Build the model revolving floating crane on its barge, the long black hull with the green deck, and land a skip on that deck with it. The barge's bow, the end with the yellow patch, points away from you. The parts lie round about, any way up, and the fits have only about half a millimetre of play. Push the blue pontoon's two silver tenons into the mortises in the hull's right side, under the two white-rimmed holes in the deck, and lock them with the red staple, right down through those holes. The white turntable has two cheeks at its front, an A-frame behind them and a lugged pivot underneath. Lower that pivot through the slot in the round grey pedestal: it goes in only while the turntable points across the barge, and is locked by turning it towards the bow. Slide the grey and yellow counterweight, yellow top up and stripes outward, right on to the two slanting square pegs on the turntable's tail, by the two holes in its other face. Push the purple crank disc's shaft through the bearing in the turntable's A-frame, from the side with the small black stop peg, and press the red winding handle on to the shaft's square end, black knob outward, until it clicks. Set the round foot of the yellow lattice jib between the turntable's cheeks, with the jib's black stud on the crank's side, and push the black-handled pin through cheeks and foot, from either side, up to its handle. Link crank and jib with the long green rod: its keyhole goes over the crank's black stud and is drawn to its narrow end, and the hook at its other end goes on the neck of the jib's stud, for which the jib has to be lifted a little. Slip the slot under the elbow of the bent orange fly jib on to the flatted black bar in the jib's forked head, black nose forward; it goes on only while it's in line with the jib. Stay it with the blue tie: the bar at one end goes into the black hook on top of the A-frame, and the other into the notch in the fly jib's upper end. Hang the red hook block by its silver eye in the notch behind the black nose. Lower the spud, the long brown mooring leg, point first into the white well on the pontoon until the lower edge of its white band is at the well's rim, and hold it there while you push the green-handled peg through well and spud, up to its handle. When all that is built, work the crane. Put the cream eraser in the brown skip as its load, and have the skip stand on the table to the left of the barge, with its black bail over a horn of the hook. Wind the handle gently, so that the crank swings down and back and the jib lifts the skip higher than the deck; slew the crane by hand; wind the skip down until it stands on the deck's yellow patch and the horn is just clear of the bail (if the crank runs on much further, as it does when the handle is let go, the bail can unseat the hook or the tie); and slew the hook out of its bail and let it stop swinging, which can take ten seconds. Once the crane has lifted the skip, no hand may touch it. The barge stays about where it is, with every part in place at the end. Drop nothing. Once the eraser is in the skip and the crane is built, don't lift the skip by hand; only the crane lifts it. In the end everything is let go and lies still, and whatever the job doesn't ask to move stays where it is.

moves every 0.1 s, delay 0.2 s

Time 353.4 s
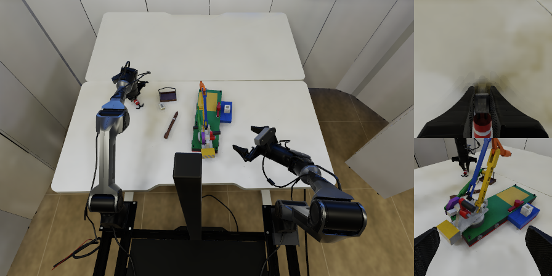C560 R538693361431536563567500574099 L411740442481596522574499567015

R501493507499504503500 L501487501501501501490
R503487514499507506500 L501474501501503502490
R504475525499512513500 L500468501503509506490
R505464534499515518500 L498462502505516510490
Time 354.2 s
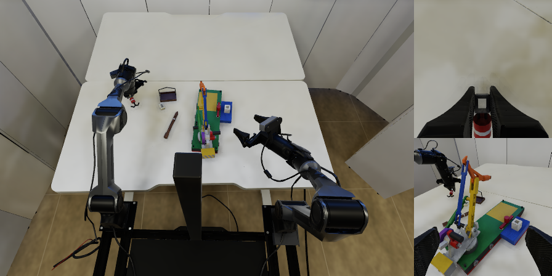C560 R540679373438521575578521559099 L409730439475593527586508551015

R502487528479522527496 L513463503511536518490
R501497522476521525500 L516462502511537518490
R501506514474520524491 L521462501512537518490
R501511509473519523493 L525462500512537517490
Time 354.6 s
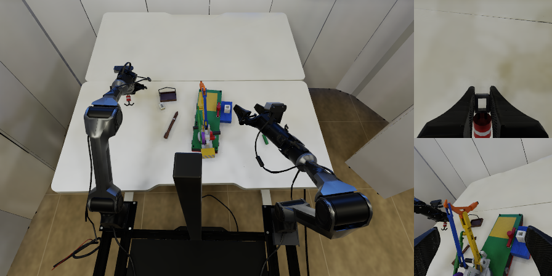C560 R540673382450518585578551536097 L410723438472586542596521521015

R500515502472518523489 L529463499512537517490
R498516498471518523492 L532463497512537516490
R496517494471517523490 L535463495513538516490
R494517491472516524493 L538463493513538516490
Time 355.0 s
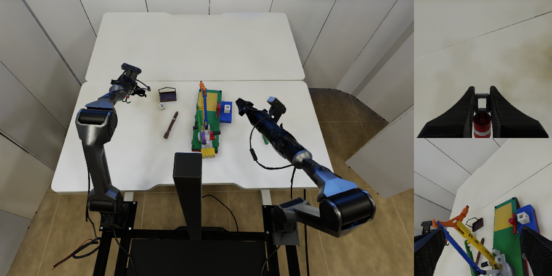C560 R540677384462532587565576501084 L416714437478577560592537485015

R490516487472515524489 L541462491514537516490
R488516485472515524492 L543462489514536517490
R484513483472514525490 L545463486515536516490
R482511482472513525493 L545463485516536516490
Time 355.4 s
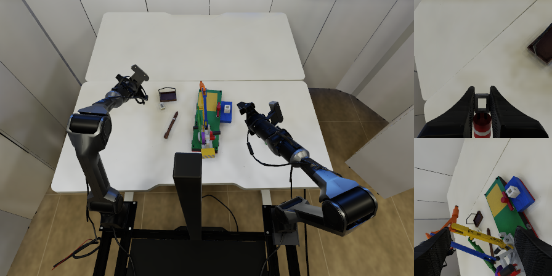C560 R538683380467548581540585466071 L425706433493567574571555456015

R478508481472512526489 L546464483517536516490
R475505480472511526492 L547464481517535517490
R472500479473511527490 L548464478518534517490
R470497480473510528493 L548463477519534517490
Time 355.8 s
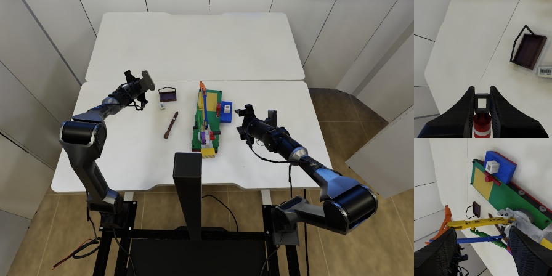C560 R533686375463561571507577437057 L437697428512556582540573444015

R469492481474510528489 L547464475520533517490
R467487482474509529492 L547465474520533517490
R465481485475509530493 L546466472521532518490
R465478487475508531500 L544467471522531517490
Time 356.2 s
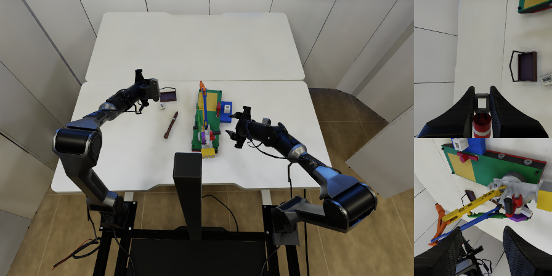C560 R524685369452565559477555420044 L449688422532545583504587451015

R465472491476508531500 L543468470523530517490
R466468494477508532500 L542469469523529517490
R468463499477509533500 L541471468524529517490
R469460502478508533500 L540473467525528518490
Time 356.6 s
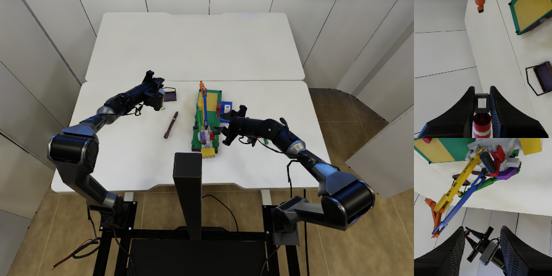C560 R514678366436559550454522414039 L461679414550535579473593476015

R471457508479508533500 L538475466525528518490
R473456513481508532500 L537477465526527517490
R475460517483508529500 L535481463526527517490
R474466519486507526500 L534484461527527517490
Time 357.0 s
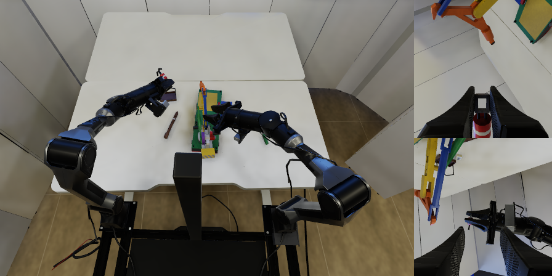C560 R504665369423543547442485420039 L472673406566528570452587511015

R471480518491504517500 L533488458526527516490
R468492517495501509500 L531492455525527515490
R477498511499500504500 L527495454522525513490
R487498505 L524497454520524511490
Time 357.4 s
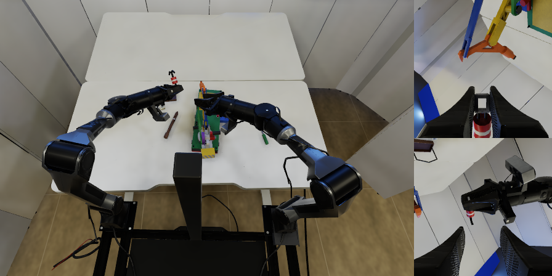C560 R497657376418529549443459429039 L481670396579524556445568549015

R494495500 L519498458516520507490
R495494498 L515498461512517505490
R495495498 L510497472507511502490
R496496498 L507495481504507500490
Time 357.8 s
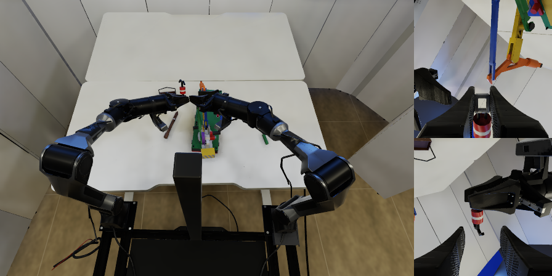C560 R493658379418529550442457430039 L486670384587524542451549573015

R498498499 L505495488502504499490
R499499499 L505495490501504498490
L505495490501504498490
L504495490501503498490
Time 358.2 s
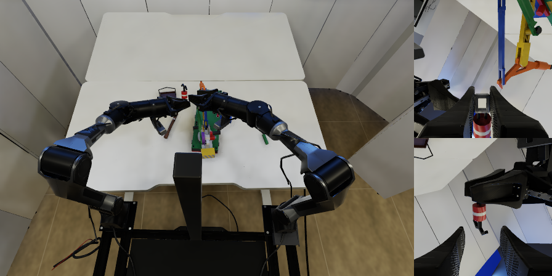C560 R493657378418528550443458430039 L487670381589525539454544577015

L503495492
L502496495
L501497498
hold
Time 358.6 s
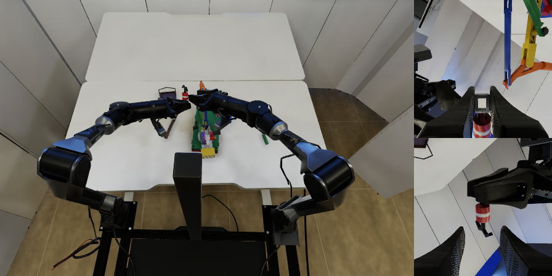C560 R492657378418528550443457430039 L488670378590524536457544579015

hold
hold
hold
R493501503
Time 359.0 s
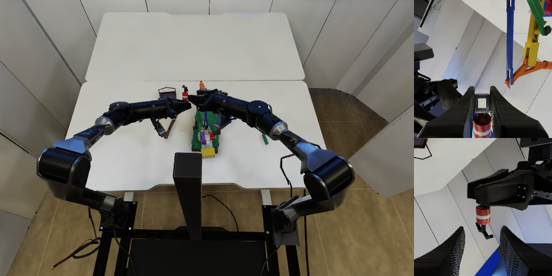C560 R492657378418528549443457429039 L488669378590523536457544579015

R488503506500500499500
R488504506
R490504507
R492504508501501498500
R493503508
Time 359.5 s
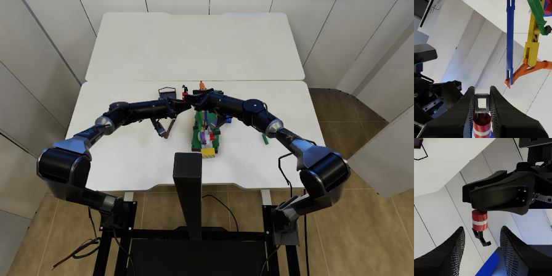C560 R489658379417528548445457429039 L488669378590523536457544579015

R494503507
R494503506
R494503506
R496502506
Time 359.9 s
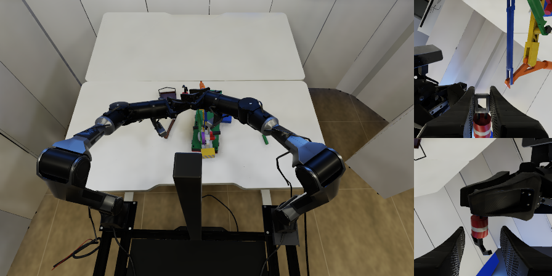C560 R486658381417528547445458428039 L488669378590523536457544579015

R498501505
R500501504
R501501503500502499470
R502500503500502499470
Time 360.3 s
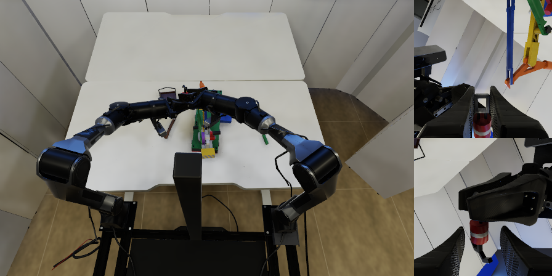C560 R484659382417529547445458428039 L488669378590523536457544579015

R502500503500502499484
R500500501501501499491
R500500501501501499491
R500500500501501499491
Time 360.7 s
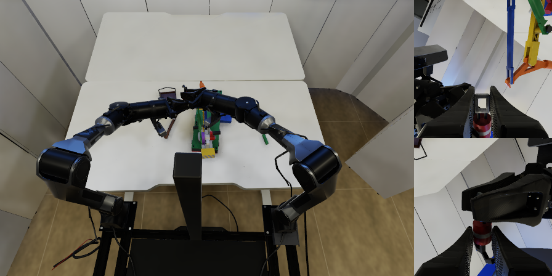C560 R484659382417529548444459428019 L488669378590523536457544579015

hold
hold
hold
hold
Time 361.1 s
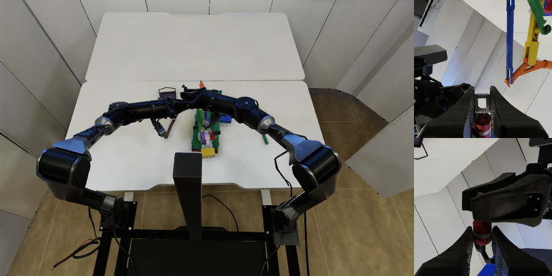C560 R484659382418529549443459429019 L488669378590523536457544579015

L500500500500500500514
L500500500500500500514
L494499498500500500510
L489498496
L487498496
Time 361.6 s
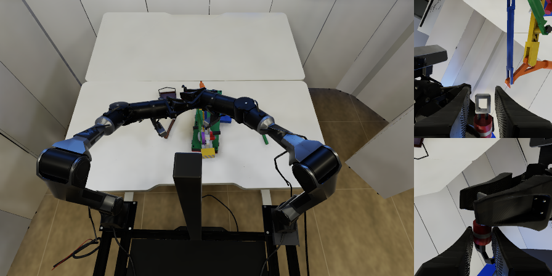C560 R484660382418530549443460429019 L488669378590522536457544579027

L487499496
L488499496
L488499497
L489499497
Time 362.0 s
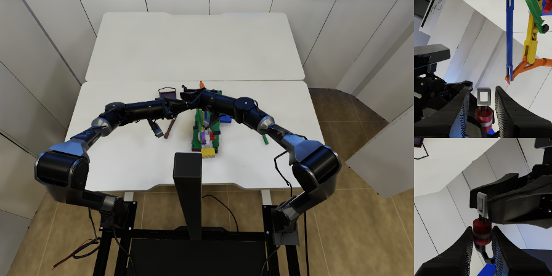C560 R484660382418530549443460429019 L485668377591522536458544579027

L489499497
L490499497
L492500498
L495501499
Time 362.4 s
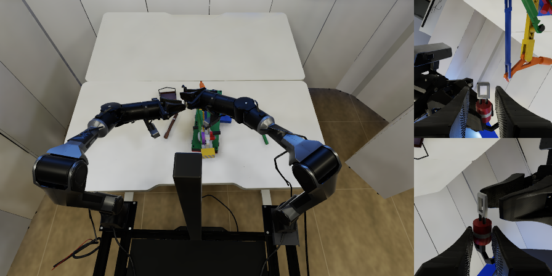C560 R484660382418530549443460429019 L483667376591522536458544580027

L496501499
L497501500
L497501500
L497501500
L497501500
hold
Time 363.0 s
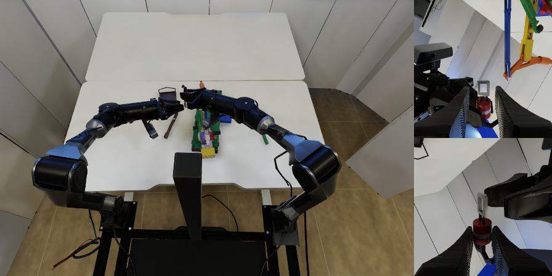C560 R484660382418530549443460429019 L482667375591522536458544579027

hold
hold
hold
R504504505503500496490
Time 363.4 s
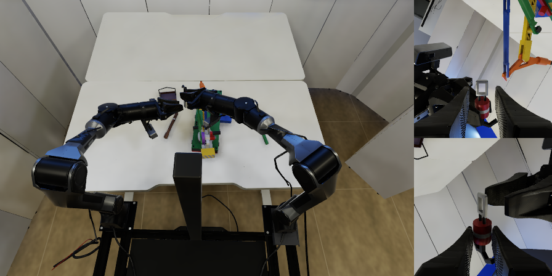C560 R484659382418529549443460429019 L481667375591522536458545579027

R508509509506501492490
R517516507510501486490
R525522505512501481490
R538533503515501474490
R547540502517501470490
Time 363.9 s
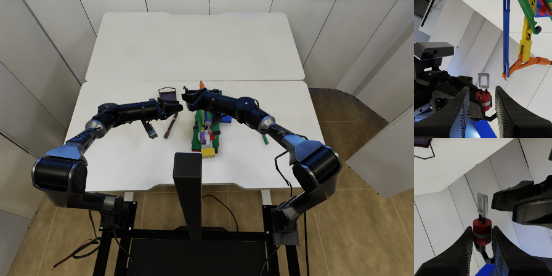C560 R486662382420534549441469425020 L481667375591522536458545579027

R552545506519501467490 L498494510499496498500
R554545510520501466490 L495489520498492496500
R553541516521501465490 L490484533497485492500
R552537519522500465490 L484481545496480489500
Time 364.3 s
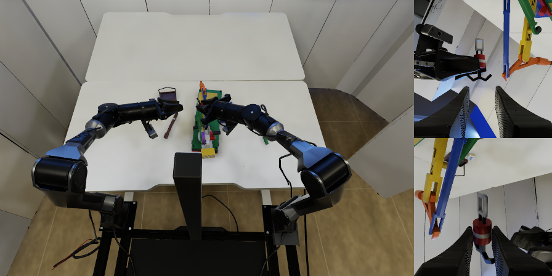C560 R500675381432550554438501421020 L481667376590522537457546578027

R549531523523499466490 L476485555492474487500
R547526526524498467490 L470490561489470485500
R543520529524496467490 L465498561486468485500
R540517531524495467490 L462504559485468485500
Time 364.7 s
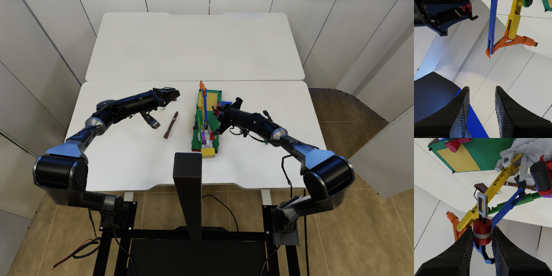C560 R516688384451560564448539424020 L477661388583515554448555566027

R534514534524493467490 L460512554482468485512
R530512535524492467490 L459517549481469486512
R524507537525491467490 L460524543479469486515
R519503539525490468490 L462529537478470487510
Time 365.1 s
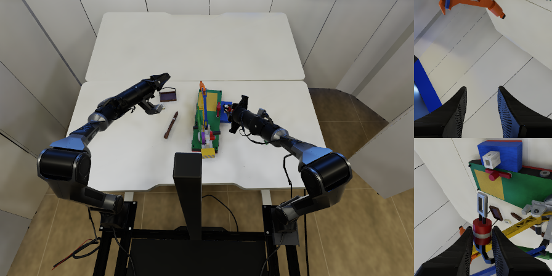C560 R528693393467557575473571434020 L465663406561515578440572534036

R511499541526488469490 L468534530476472487514
R505494543527487471490 L472536524475473488510
R496488545529484473490 L479536518474474487515
R490486545530483474490 L483536513474474487510
